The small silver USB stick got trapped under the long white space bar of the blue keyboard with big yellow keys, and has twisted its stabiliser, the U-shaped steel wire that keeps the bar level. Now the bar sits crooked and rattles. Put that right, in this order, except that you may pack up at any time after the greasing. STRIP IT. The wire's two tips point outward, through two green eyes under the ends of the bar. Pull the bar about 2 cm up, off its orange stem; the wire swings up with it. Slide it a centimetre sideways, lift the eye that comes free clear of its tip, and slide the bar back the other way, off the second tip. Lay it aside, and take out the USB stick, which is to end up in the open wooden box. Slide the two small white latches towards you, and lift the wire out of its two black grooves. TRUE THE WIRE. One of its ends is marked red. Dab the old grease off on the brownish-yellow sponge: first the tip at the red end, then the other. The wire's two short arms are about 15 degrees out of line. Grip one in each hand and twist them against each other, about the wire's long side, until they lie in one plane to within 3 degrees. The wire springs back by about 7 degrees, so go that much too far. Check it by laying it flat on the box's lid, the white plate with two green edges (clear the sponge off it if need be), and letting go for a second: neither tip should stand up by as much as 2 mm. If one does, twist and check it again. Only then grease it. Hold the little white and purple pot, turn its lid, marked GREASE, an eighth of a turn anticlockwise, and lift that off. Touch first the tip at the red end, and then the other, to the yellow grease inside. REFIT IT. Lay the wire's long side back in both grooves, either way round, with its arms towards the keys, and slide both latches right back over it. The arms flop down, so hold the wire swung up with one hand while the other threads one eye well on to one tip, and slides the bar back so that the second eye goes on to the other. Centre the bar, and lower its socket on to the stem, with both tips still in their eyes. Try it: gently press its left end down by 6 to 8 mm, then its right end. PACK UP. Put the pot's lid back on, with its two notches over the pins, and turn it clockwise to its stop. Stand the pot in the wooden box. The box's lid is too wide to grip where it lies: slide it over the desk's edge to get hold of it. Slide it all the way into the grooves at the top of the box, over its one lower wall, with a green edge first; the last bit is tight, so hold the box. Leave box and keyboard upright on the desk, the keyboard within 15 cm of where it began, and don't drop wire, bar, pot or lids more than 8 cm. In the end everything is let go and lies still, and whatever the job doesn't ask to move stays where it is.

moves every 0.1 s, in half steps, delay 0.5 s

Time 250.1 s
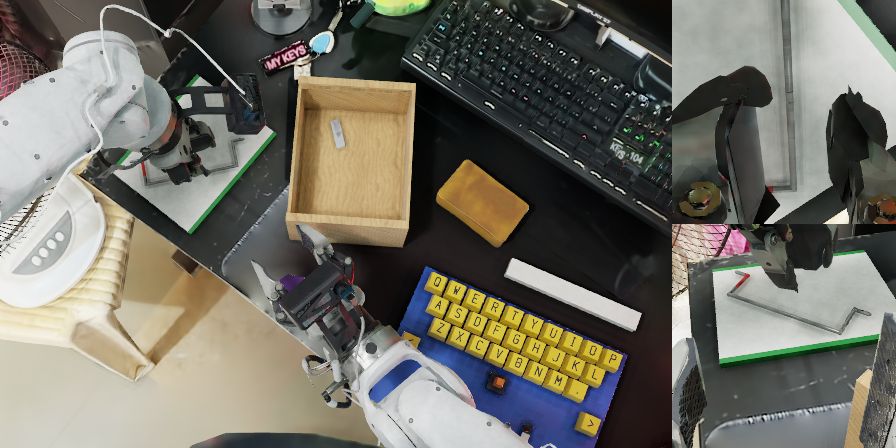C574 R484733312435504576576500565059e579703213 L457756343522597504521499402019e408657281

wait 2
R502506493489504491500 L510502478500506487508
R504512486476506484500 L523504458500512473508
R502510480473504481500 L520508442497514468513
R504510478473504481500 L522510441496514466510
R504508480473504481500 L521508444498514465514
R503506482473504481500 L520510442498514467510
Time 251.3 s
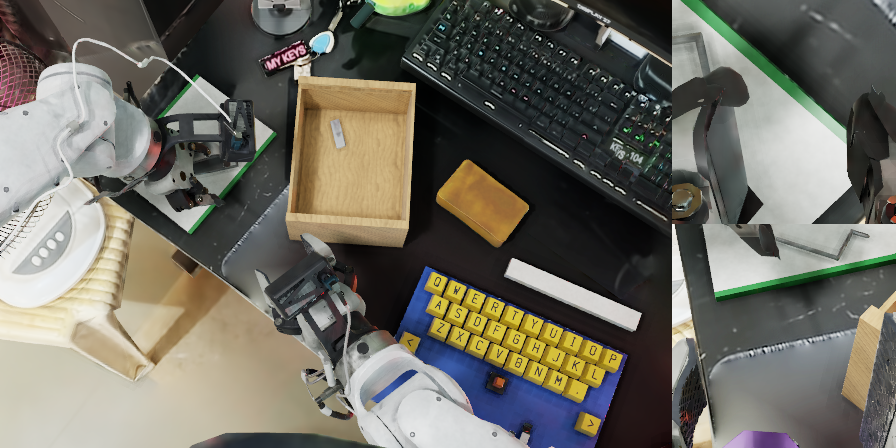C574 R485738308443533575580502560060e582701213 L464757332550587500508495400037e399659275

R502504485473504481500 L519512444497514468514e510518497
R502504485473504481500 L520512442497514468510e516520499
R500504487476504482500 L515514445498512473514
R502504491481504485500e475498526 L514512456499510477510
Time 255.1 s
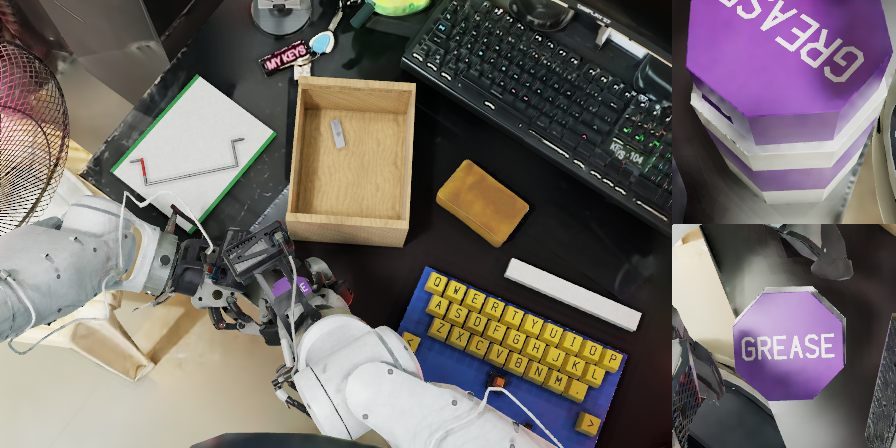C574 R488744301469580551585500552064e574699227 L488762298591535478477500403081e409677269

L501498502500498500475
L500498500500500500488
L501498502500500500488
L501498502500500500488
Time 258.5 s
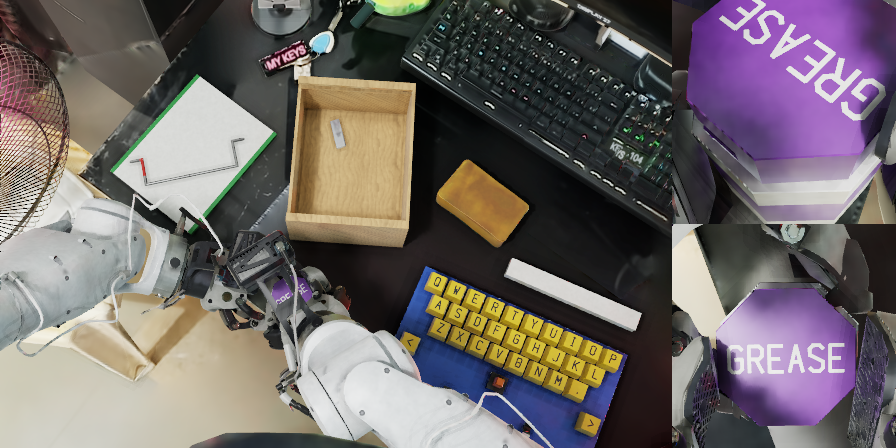C574 R488752300467580550583500556050e575700226 L490763298591535479477500403059e410678269

R500498500501466502490
R500500500500466500490
R498500501500464500490
R498500501500464500490
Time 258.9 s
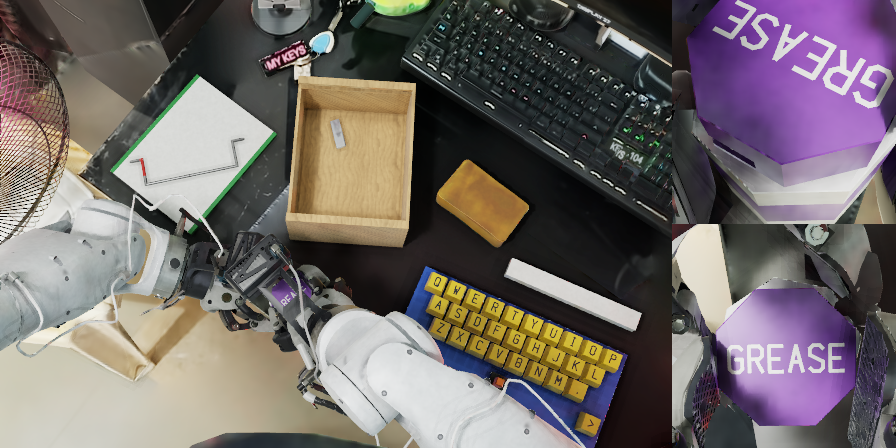C574 R488752300457581540568500573050e579697228 L490763298591535478477500403059e410678269

R500500500500466500490
R500500500500470500490
R498500501500476500490
R498500501500480500490
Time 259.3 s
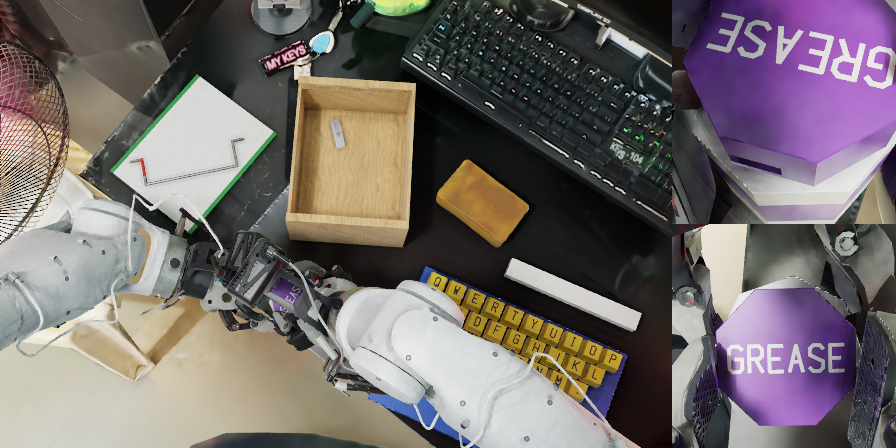C574 R488752299448580528547500588050e582694232 L490763298591535479477500403059e410678269

R498496501500490500490
R498492501e496504499
R498486499e497504497
R496480499 L498502499
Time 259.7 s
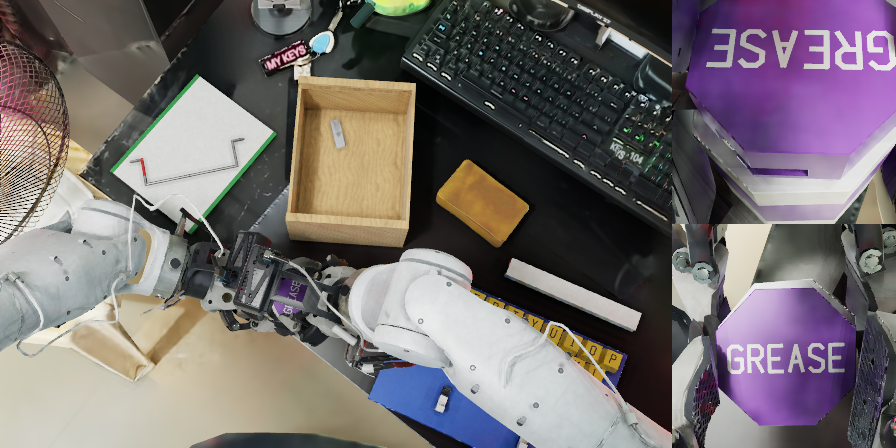C574 R488752299443580517529500596050e582691236 L490763298591535479477500403059e410678269

R496468499 L498504499
R496460499 L498504499
R497472503
R502488508 L501500496
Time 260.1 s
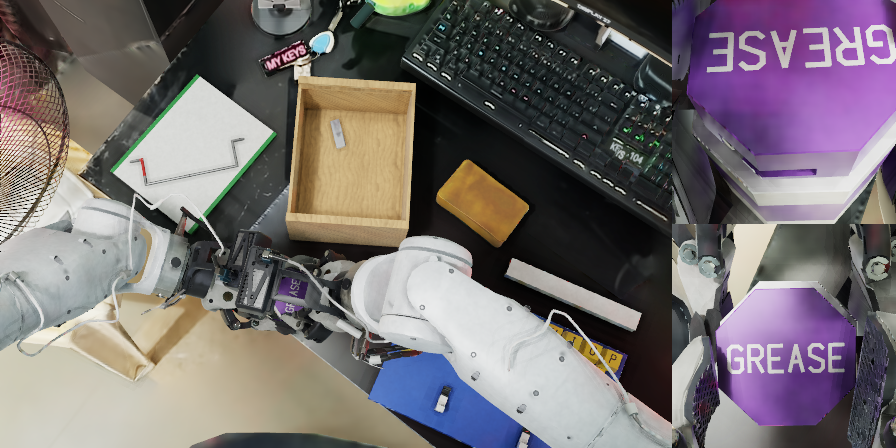C574 R488751299443581514523499597050e582690238 L491763298591535479477500403059e411678269

R504496505 L501500496
R504496505
R502496506
R502496506
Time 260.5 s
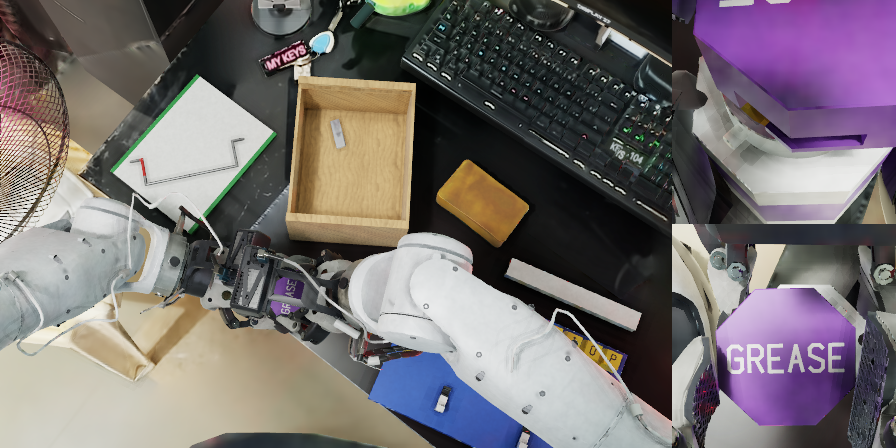C574 R487746298442580513522500598050e582689238 L490763299591535479478500403059e411678269

R501498504
hold
hold
R514474511500498508490 L500502500500500500522
R529450519500494515490 L500502500500500500522
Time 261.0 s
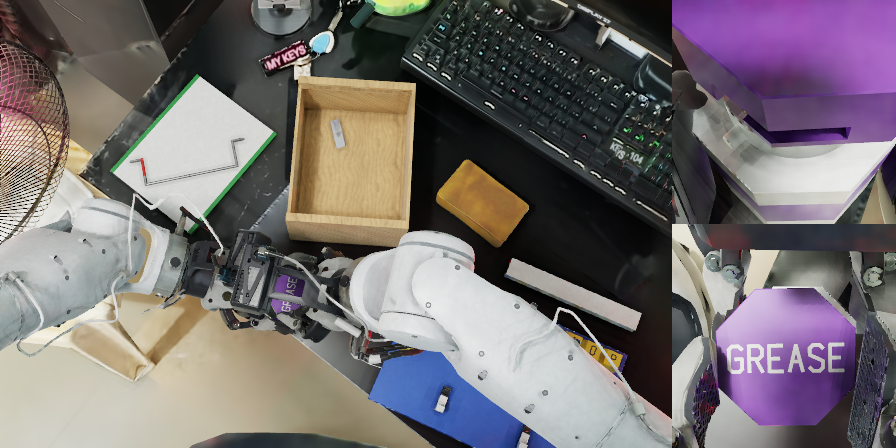C574 R487745299442580513522500597050e583689238 L490763298591535479477500403059e410678269

R527456521503496511490 L500500500500500500517
R530470522504496513490 L471492509
R536474523502492520490 L446482521
R552478534503494522490 L433480528501502502500
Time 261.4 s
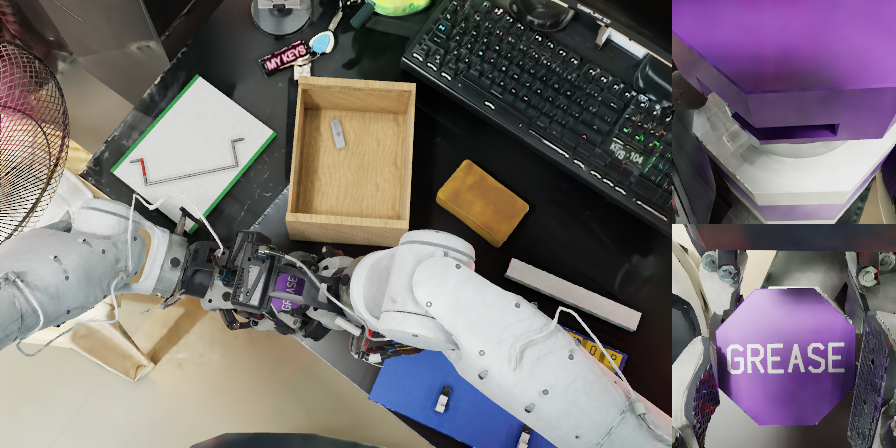C574 R487744299441580513522500598050e583689238 L490763298591535479477500403060e410678269

R557476537503494524490 L452486533500496515492
R559476537502492527490 L467494537501490525492
R550482533502494520490 L486486529501492518494
R550482533502494520490e515476514 L491488532501492518490
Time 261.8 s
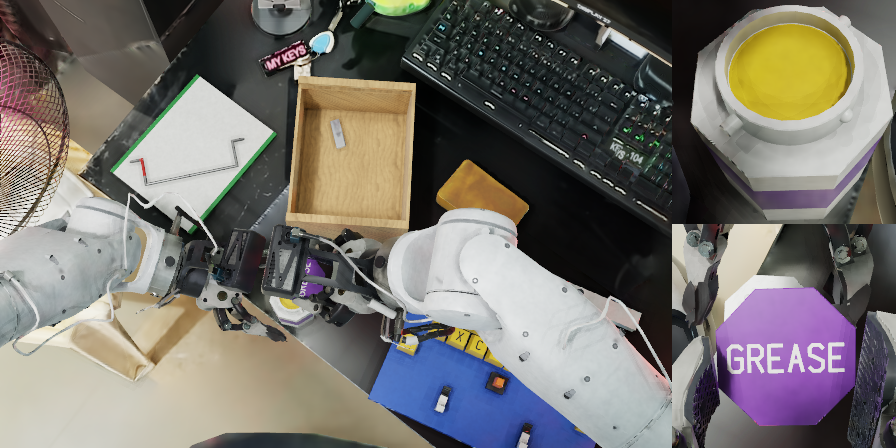C574 R493736302432572511517501599050e589686237 L487762299591534478477500403079e409677269

R552474534501492525490e532428543 L487492541501490525491
R556482533501494516490 L489490539502492520494
R560486532504492513490 L491488538502492520490
R560480532504490522490 L485494542501490525491
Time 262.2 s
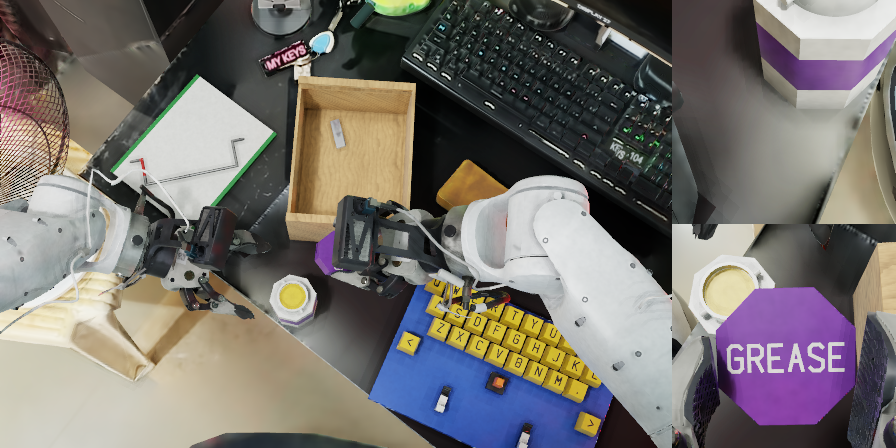C574 R504731310419558507510502599050e594681238 L478760306587546482481497402072e402670270

R555486529503490516490e475428562 L489490539503492518494
R537494518500494506490e477450542 L488490543503490522489
R520504511 L481492549501488531490
R504504499 L484486559503488532485e509466524
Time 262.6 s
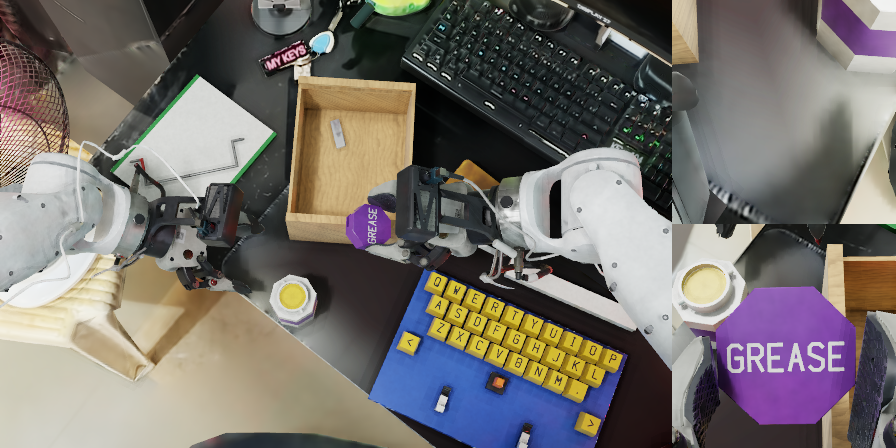C574 R511725315410543504505502600049e597672244 L475760312580558487488495401062e398666271

L482488560503488532490e518468526
Re495480512 L481492556502488533485
Re494476514 L482490558502486533490
R499504496 L483492555503488530485
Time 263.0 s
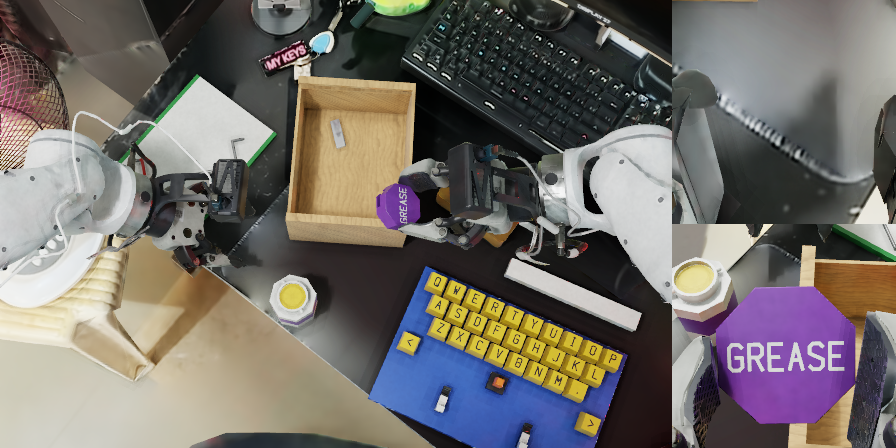C574 R519722319406535500500501600049e594660253 L471760321566574494498493400048e398661273

L487492548504490526490
L488494537502492520493
L492496523502496512500
Re492476515 L494498521501496510491
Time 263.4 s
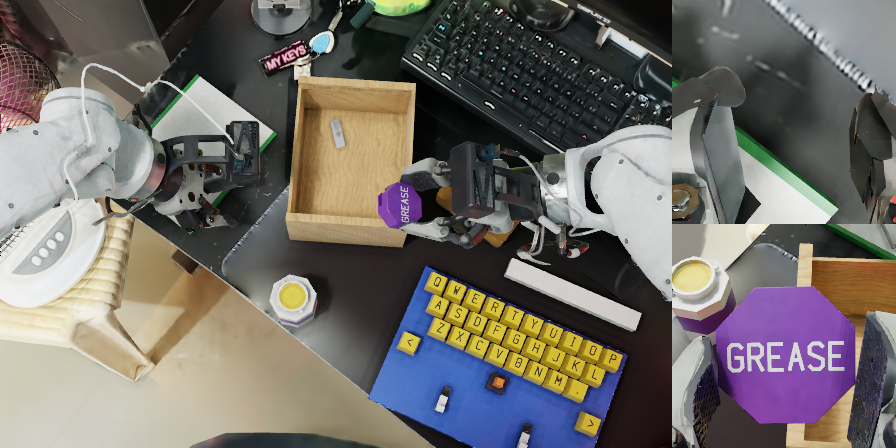C574 R519723319406535500500501600049e594658254 L466758332547588500510494401031e401657278

Re490472516 L491498519499494511491
R504502499 L494496521501496510494
L493496519503496510500
L495498518501496510500
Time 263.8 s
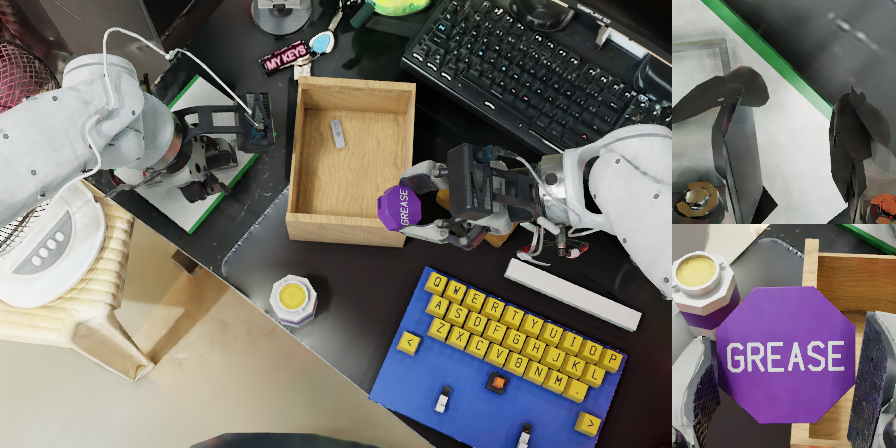C574 R519723319406535499500501600049e593657255 L464757338535594503515497401021e406655281

L495498518501496510500
Re489478514 L495498518500496508500
Re488478514 L495498512
L497498505
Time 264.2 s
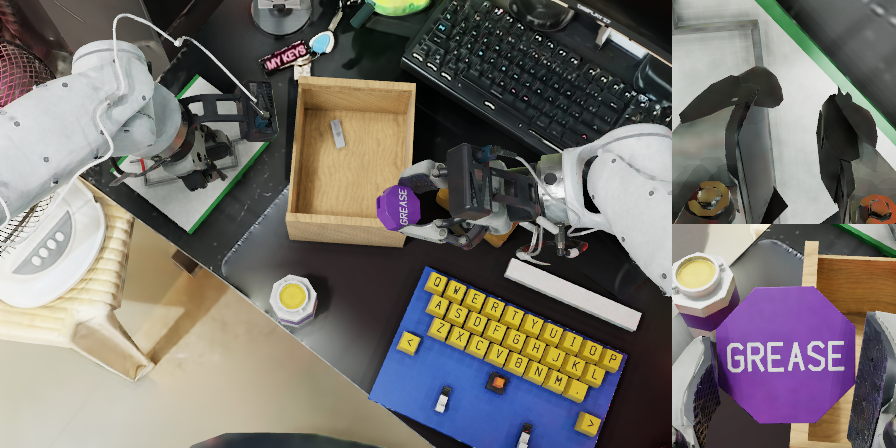C574 R519723319406535499500501600049e592654256 L462757342527596504519499402013e410655283

hold
hold
hold
hold
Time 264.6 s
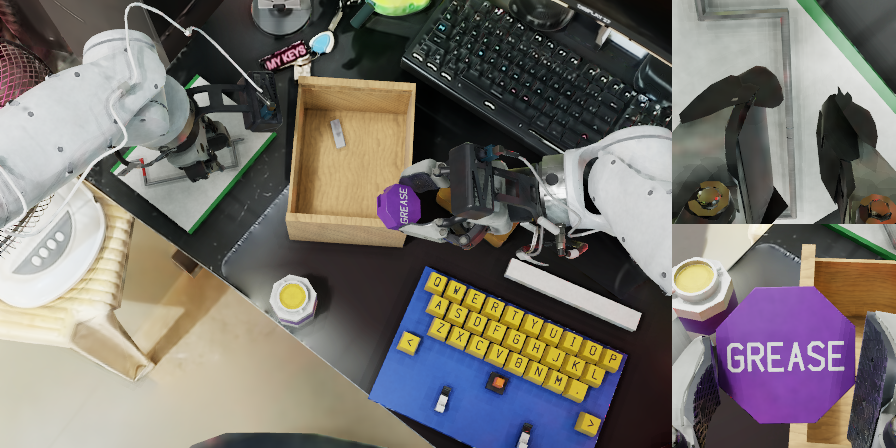C574 R519723319406534500500501600049e592653257 L462757344522598504521500402013e412655284

hold
hold
hold
hold
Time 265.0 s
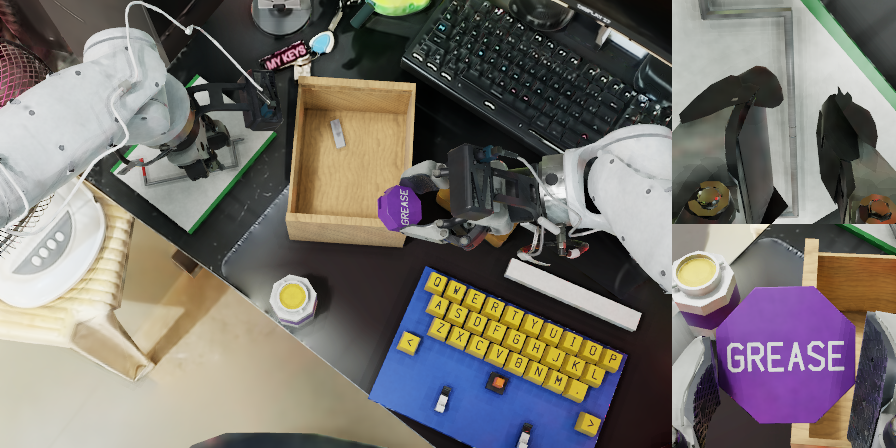C574 R519723319406535500500501600049e591652258 L462757345522598504521500402013e413655284

L506500498500484500500
L511500497500468500500
L520500492500464500500
L520500490500466500500
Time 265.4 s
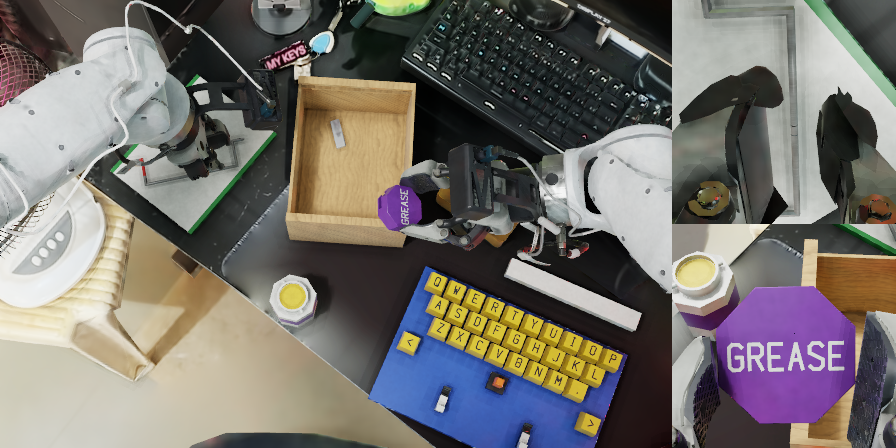C574 R519723319406535500500501600049e591651258 L461757345521598504521500402013e413654284

L520500490499466498500
L519502492499464498500
L519502492499466498500
L520500490499468498500
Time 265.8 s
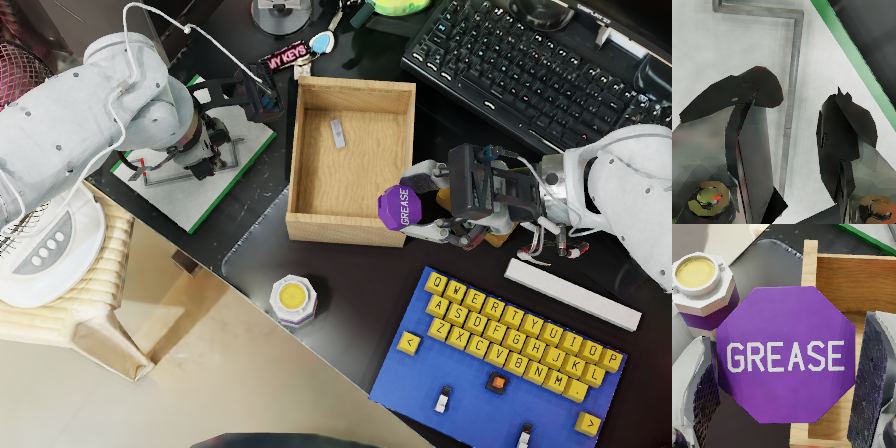C574 R519723319406535500500501600049e591651258 L463757345519598509540501408013e412655283

L514500492499478498500
L515500493499478498500
L513500496500470500500
L515500493500480500500
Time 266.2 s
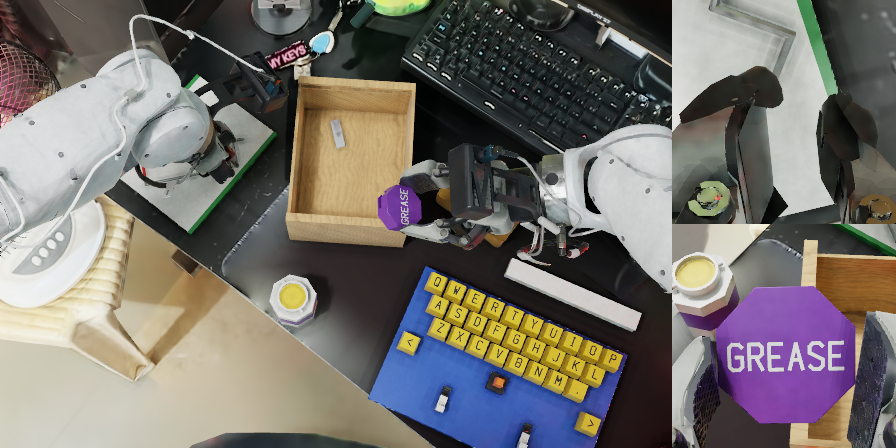C574 R519723319406535500500501600049e591651258 L465757344517598513560501420013e411656282

L513502494e503514495
L505502496e500512494
L505502496
hold
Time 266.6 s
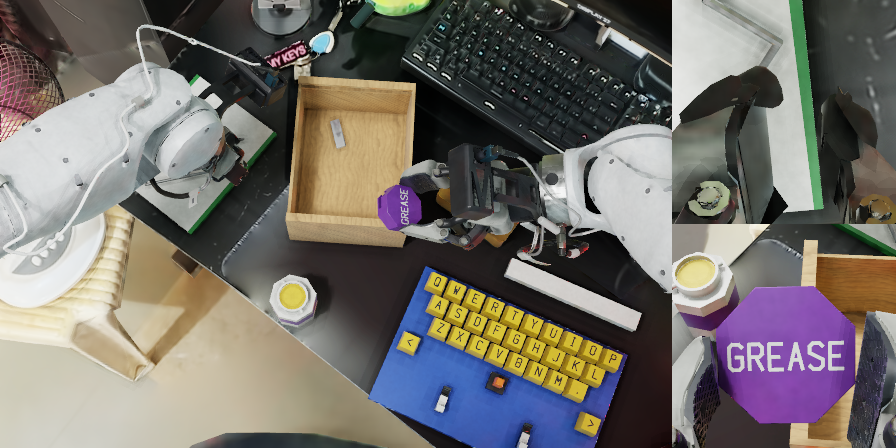C574 R519723319406535500500501600049e591651258 L467757343513598517577501436013e411658282

hold
hold
L494504502499516498500
L484508503499532498500
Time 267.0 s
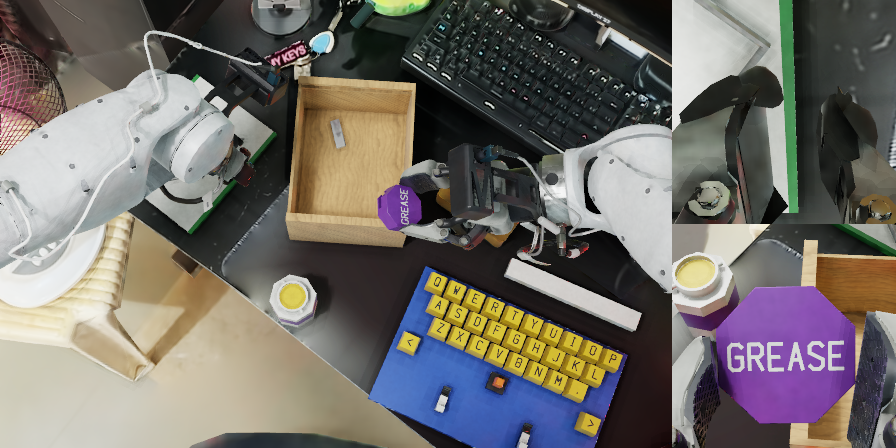C574 R519723319406535500500501600049e591651258 L469757343513598518579501438013e411659281

L471512507501536502500
L471510509501536502500
L473510508501538502500
L471510509501538502500
L475510506500536500500
L477510507500536500500
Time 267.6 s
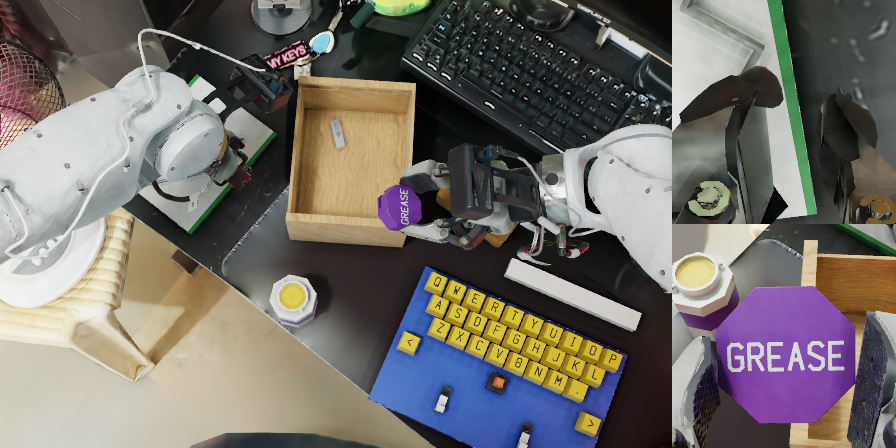C574 R519723319406535500500501600049e591651258 L468758342517598515568499427013e410659281

L479514506501534502500
L479516506501532502500
L487522504500516500500
L491522505
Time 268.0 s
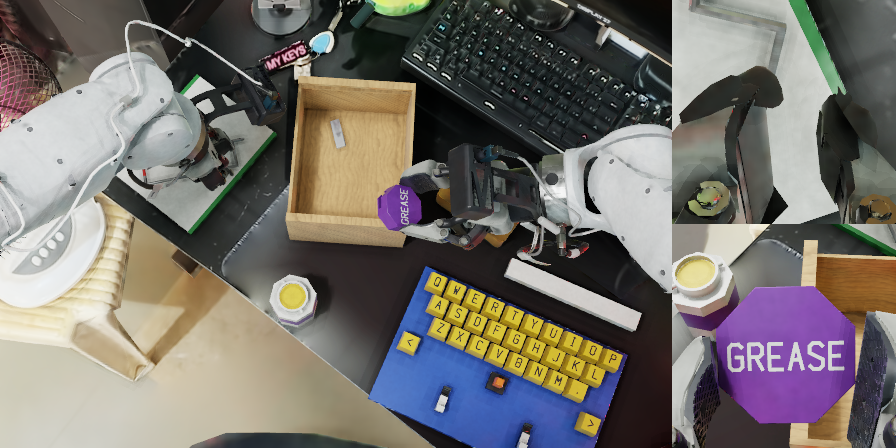C574 R519723319406535500500501600049e591651258 L462760343520598508541499409013e411658282

L496522499
L498520499
L498518501
L498512499
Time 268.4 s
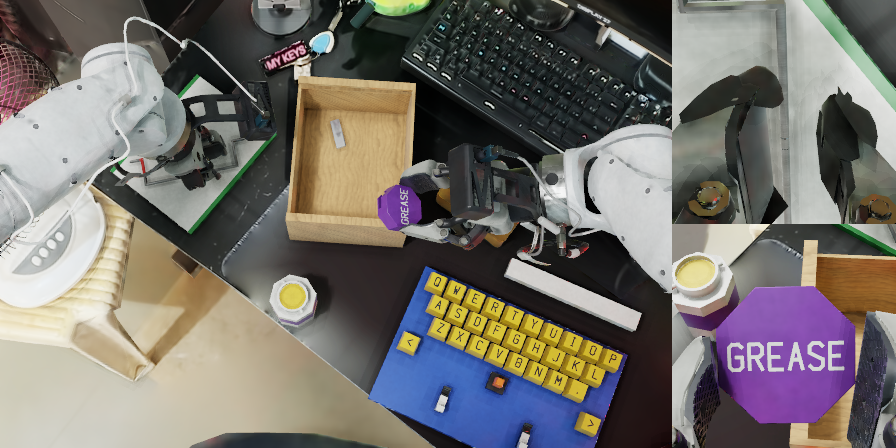C574 R519723319406535500500501600049e591651258 L459763344522598504522500402013e414659282

L498510499
L498510501
L498510501
L498508501
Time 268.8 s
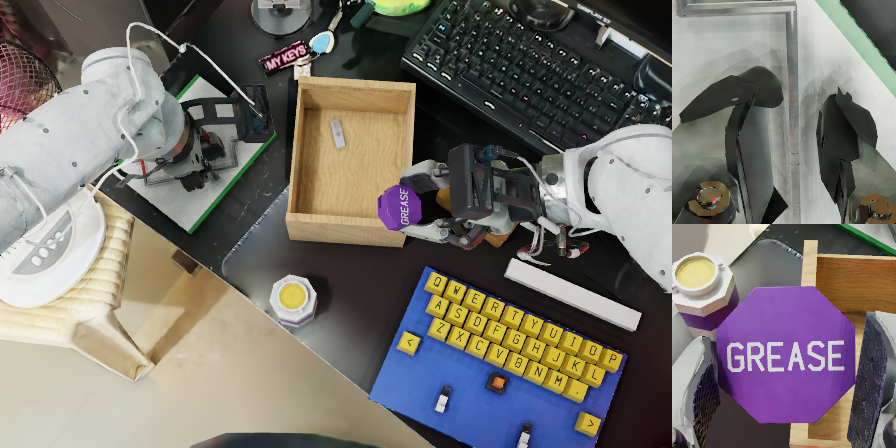C574 R519723319406535500500501600049e591651258 L459767344522597504522499402013e416661282

L499506498501502502494
L499506496501502502495
L499506496
L498506499
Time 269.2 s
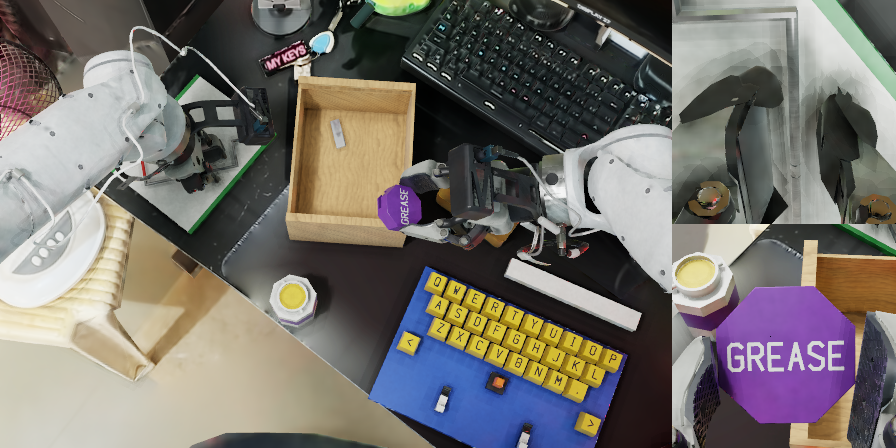C574 R519723319406535500500501600049e591651258 L458769344522597504522499402013e417662282

L497504497498500501494
L497504497498500501494
L495504497
L496504499
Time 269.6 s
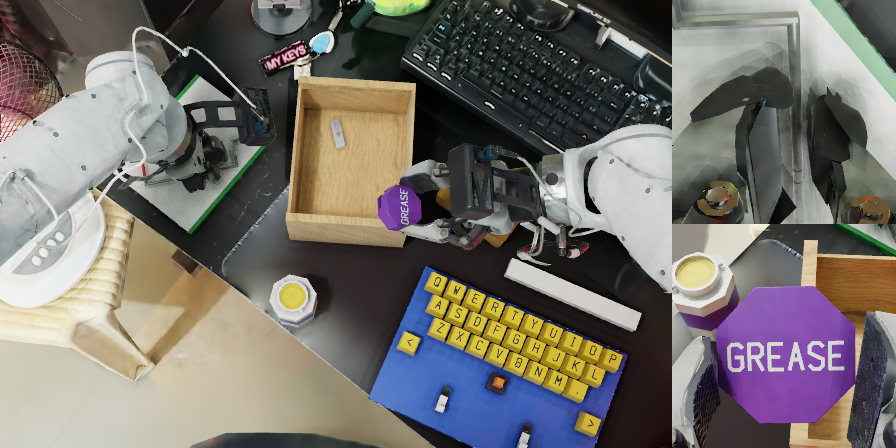C574 R519723319406535500500501600049e591651258 L459769344522598504521500402006e418662282

L498504499
L495504497
L497504497
L497504497
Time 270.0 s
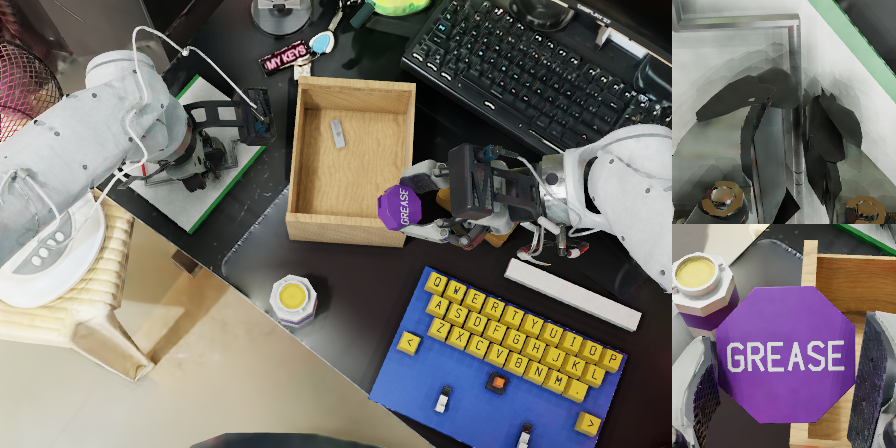C574 R519723319406535500500501600049e591651258 L459769344522598504521499402003e418662282

L497504497
L497504497
L497504497
L497504497
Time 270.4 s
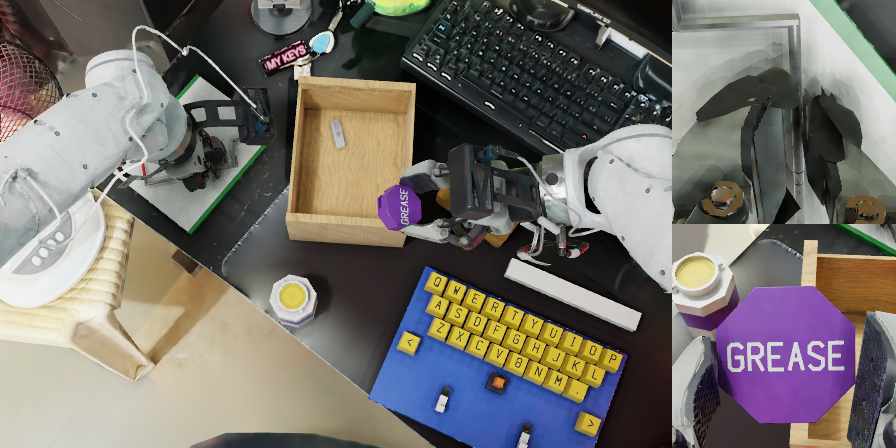C574 R519723319406535500500501600049e591651258 L459769344522597504521499402003e418662282

L497504497
L497504497
L497504497
L497504497
L497504497
L497504497
L497492497
L497480497
L504440493
L516404491499502498498
L539402469495516491498
L553420448492524488498
L551444441491524490498
L547454448491520490498
L546458451491518492498
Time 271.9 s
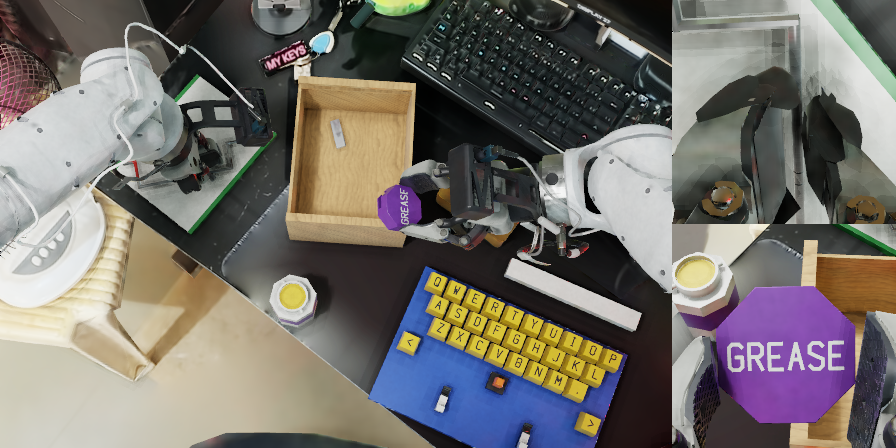C574 R519723319406535500500501600049e591651258 L458763342520598503522498402003e413658282

L528472475496510495498
L529480472496512495498
L535482456494516493498
L546478446491518492498
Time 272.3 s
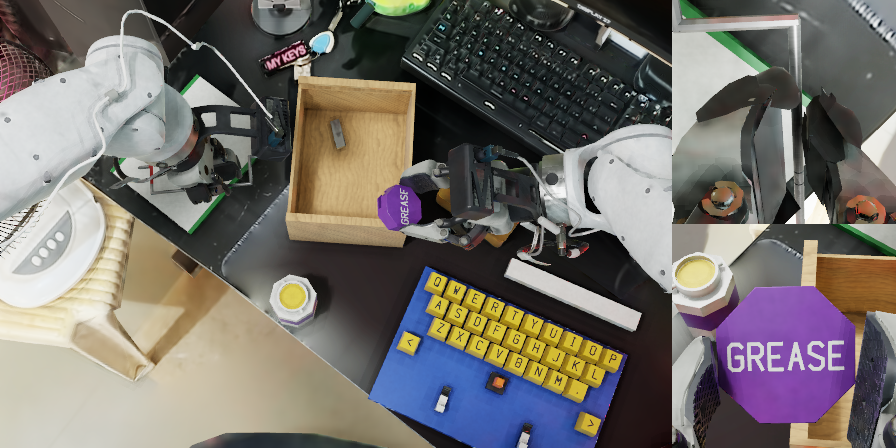C574 R519723319406535500500501600049e591651258 L467749332526596493507491401003e406651282

L546484446491518492498
L546490446491518492498
L547492442491518490498
L549494439491518490498
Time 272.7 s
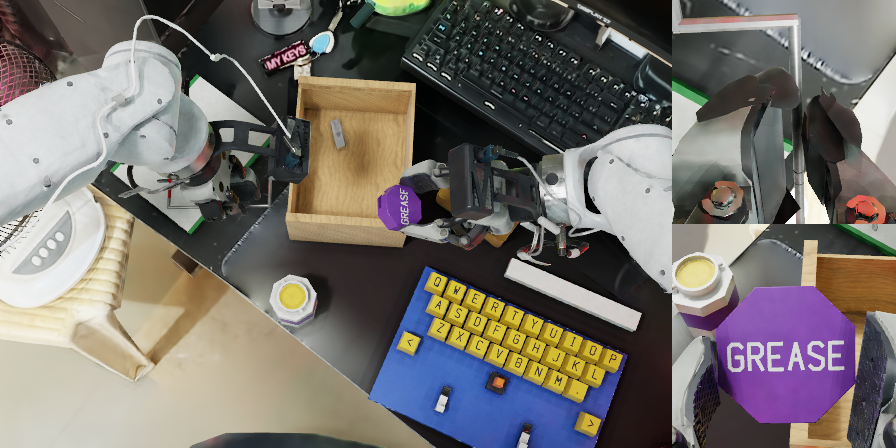C574 R519723319406535500500501600049e591651258 L474744322529595485496486401003e405649282

L549494439491520492498
L548494444491520492498
L546492444491518492498
L546492444491516492498
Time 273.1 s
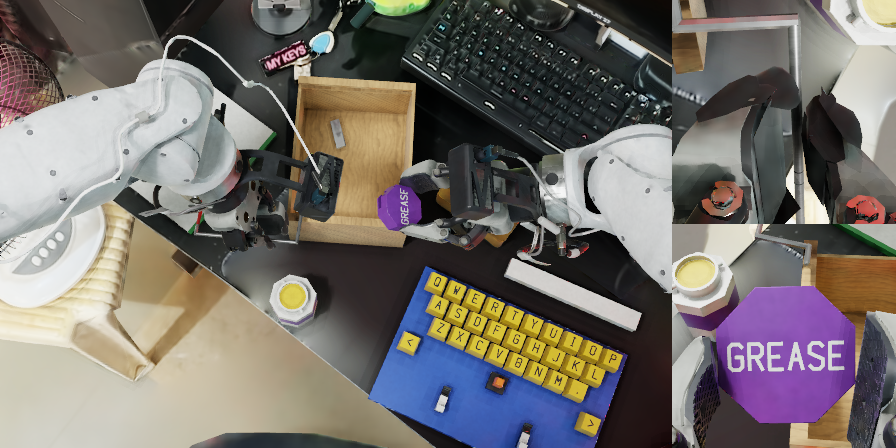C574 R519723319406535500500501600049e591651258 L483742311531592476483480403003e407650283

L546492444491516492498
L535492458494512495498
L529492466494510495498
L524494470494510495498
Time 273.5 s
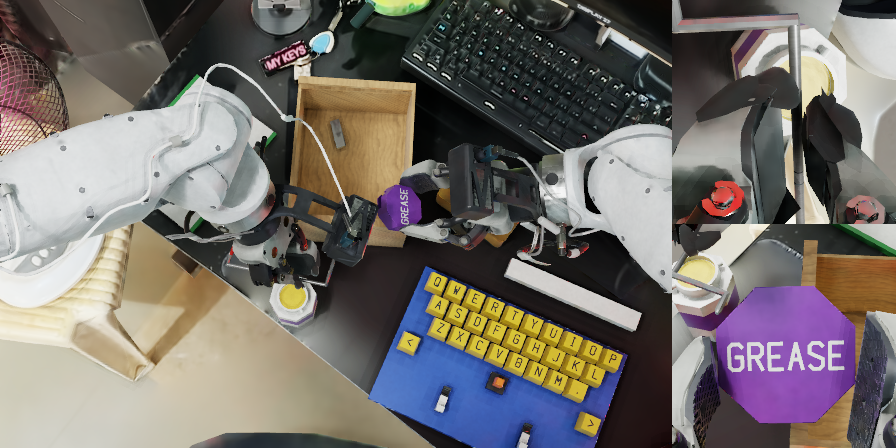C574 R519723319406535500500501600049e591651258 L491742300532589467471476407003e410651284

L523494472494508495498e519492507
L521494479497506497498e517488507
L514494485499506498498
L513494488
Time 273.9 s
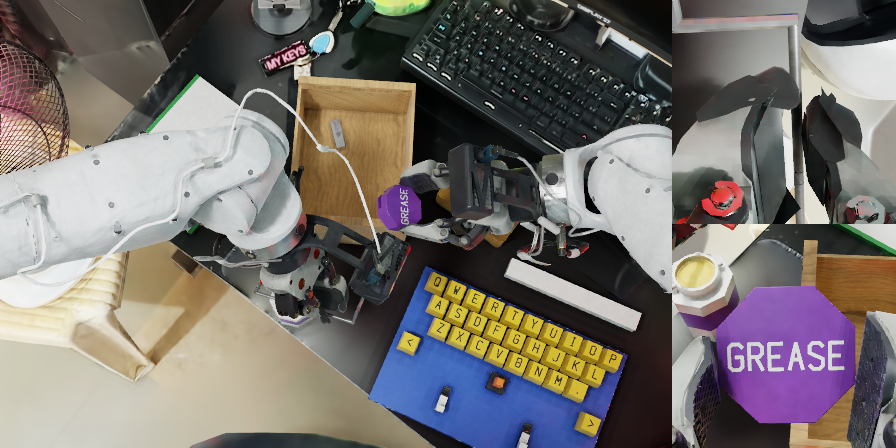C574 R519723319406535500500501600049e591651258 L498741291532586460461473412003e414653284

L511494488498504499498
L511494488498506499498
L512496490
L510496493499504498498
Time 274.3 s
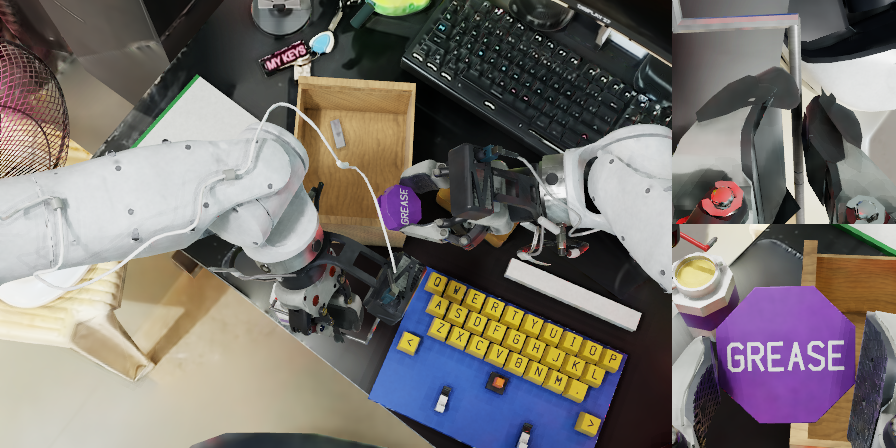C574 R519723319406535500500501600049e591651258 L503740285532584455456471415003e417653286

L507496494e508486506
L504496499e506486507
L499496504
L503496503
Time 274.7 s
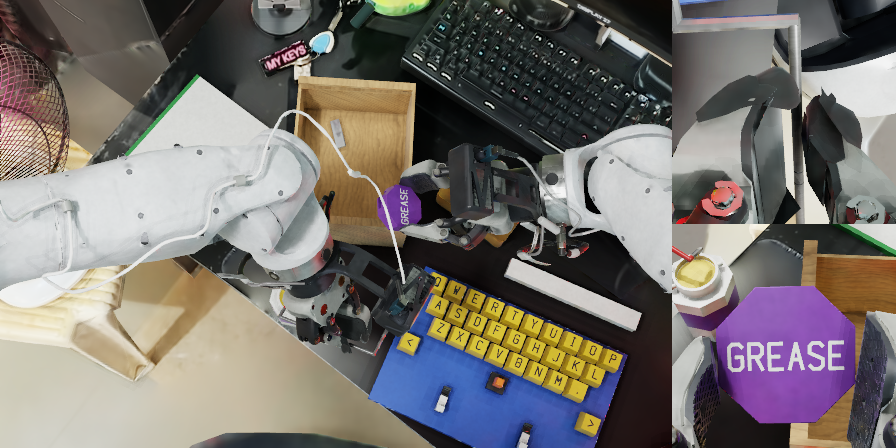C574 R519723319406535500500501600049e591651258 L504740282531583454454471416003e418652286

L502496501
L502496501
hold
hold
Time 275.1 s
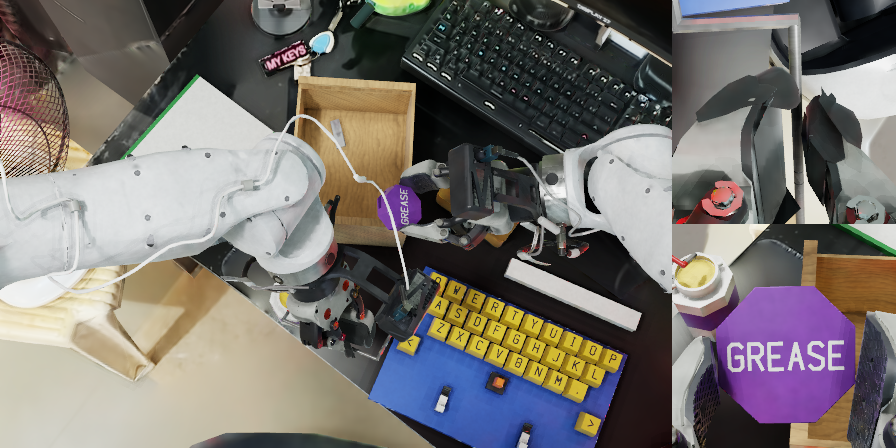C574 R519723319406535500500501600049e591651258 L505740281531583453452471417003e420651287

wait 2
L502508501499500498508
L505514503
L502518501
L502514499
L502512499
L502512499e509492503
L500512500e510490505
L494514502
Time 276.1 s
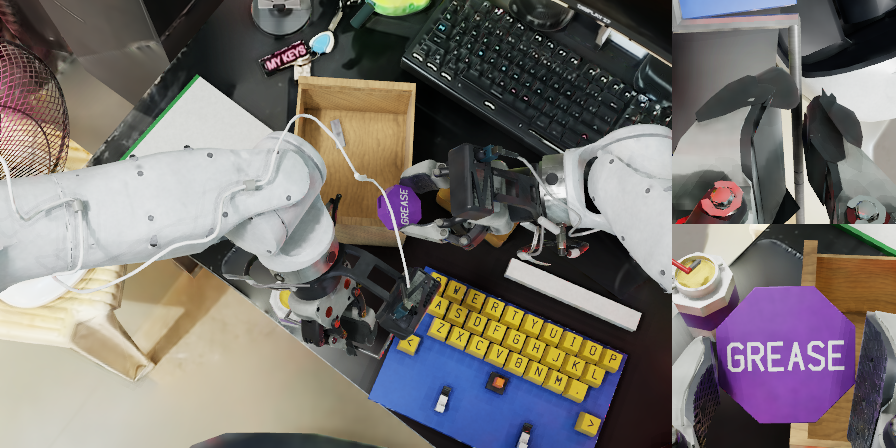C574 R519723319406535500500501600049e591651258 L506741282532582453452471417003e420652286

L496510501
L500506500
L498504501
hold
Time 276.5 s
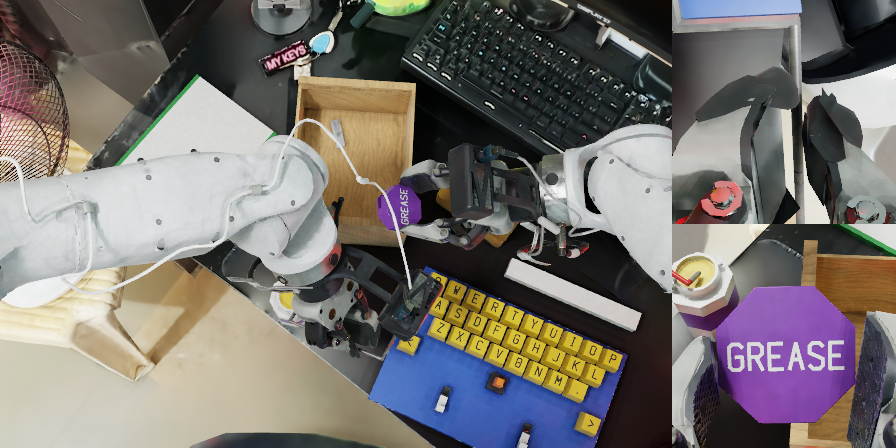C574 R519723319406535500500501600049e591651258 L507743282532582452452471417003e422653287

L498502499
hold
hold
hold
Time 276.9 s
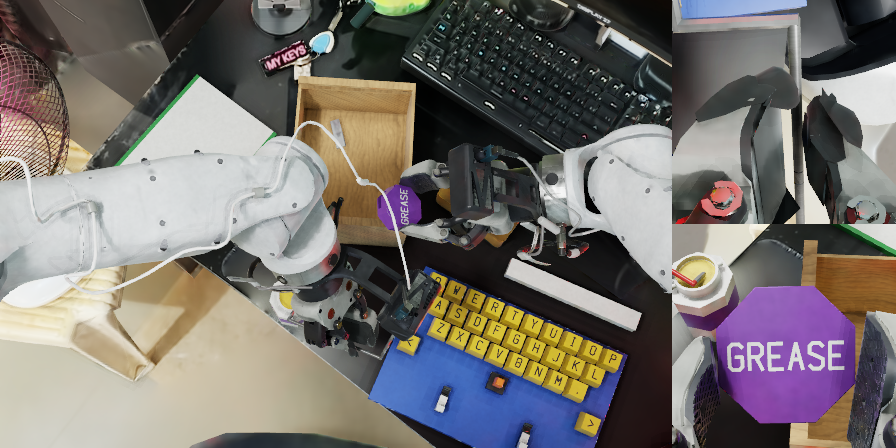C574 R519723319406535500500501600049e591651258 L506744282532582453452471417003e422652287

L499502498
L499504498
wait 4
L497480503
L495462504501498502500
L470472519507500517500
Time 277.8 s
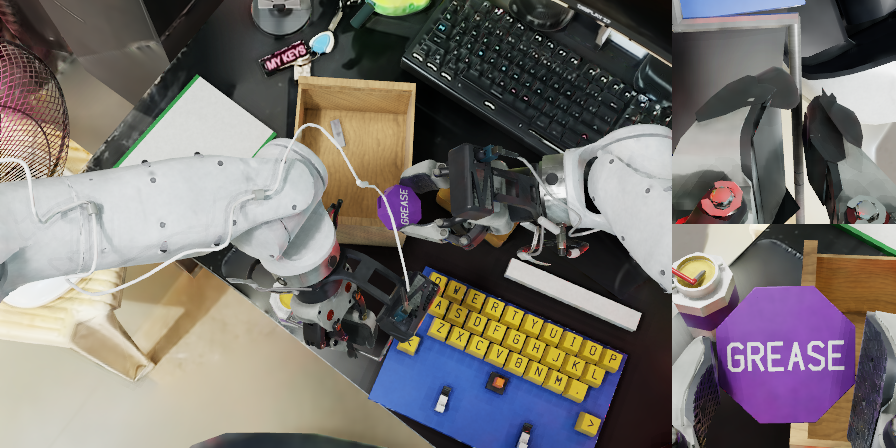C574 R519723319406535500500501600049e591651258 L506745282532582453452471417003e422652287

L446492529513500529500
L433502535516500533500
L433502533516502533500
L460500520510502520500
L462502520510500518500
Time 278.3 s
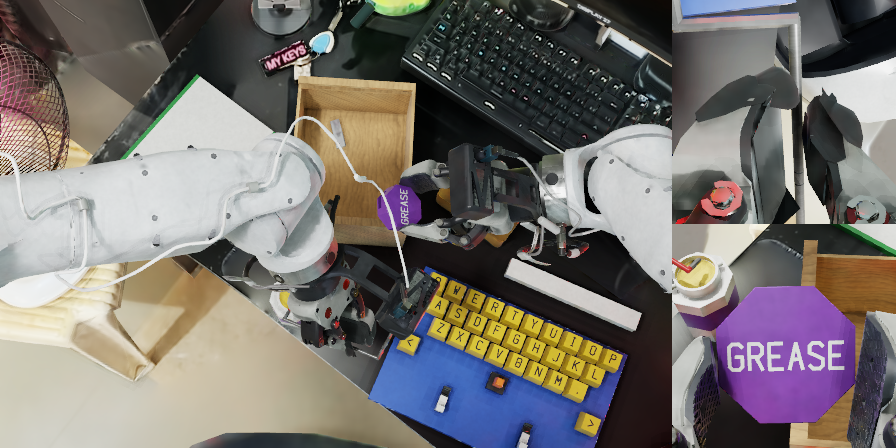C574 R519723319406535500500501600049e591651258 L504741282530583453453470417003e421649287

L447504526512500526500
L460502520510500520500
L470500517509500516500
L463502517508500519500
